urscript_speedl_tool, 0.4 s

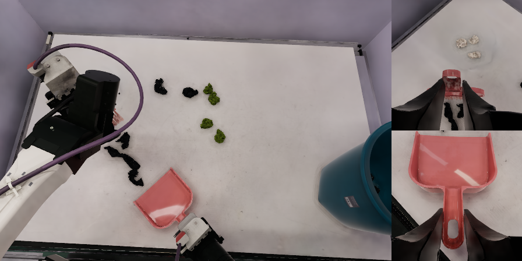R -14 686 -17, -58 52 63, 73 -2 68, 25. L -276 542 264, -60 45 67, 75 0 67, 21. Camera 763, 0 94 34, 100 -1 0

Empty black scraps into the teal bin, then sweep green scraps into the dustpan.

speedl(in_tool([-0.017, -0.004, 0.016, 0.01, -0.03, 0.00]), a=5) # right
rq_move(255) # right
speedl(in_tool([0.000, 0.000, 0.000, 0.00, 0.00, 0.00]), a=5) # left
rq_move(255) # left
